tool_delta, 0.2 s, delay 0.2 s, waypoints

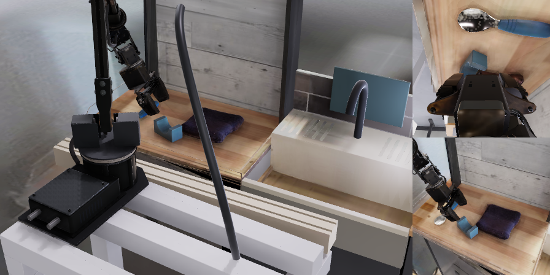R -103 643 1182, 45 88 -14, 29 0 96, 50. Camera 708, 0 53 85, 100 0 0

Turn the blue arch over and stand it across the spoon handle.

R502499503508491514501
